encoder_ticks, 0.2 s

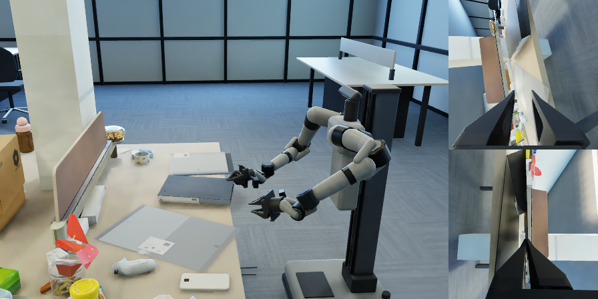R joints -11 41 -42 -115 -60 14 6, 569 -21 42, 85 52 1, -2 1 100, 2. L joints -21 98 -34 -108 -22 -31 17, 503 339 90, 76 -55 -34, -29 19 -94, 29. Torso joints 449. Base. Camera 696 1729 834, -6 -94 -34, -100 6 0
1919,2510,1567,734,1362,2205,2113,2,1813,3159,1656,823,1798,1701,2240,29,449,0,0,2048

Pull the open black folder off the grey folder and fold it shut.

1933,2510,1576,733,1356,2195,2097,0,1813,3159,1656,823,1798,1701,2240,30,449,0,0,2048
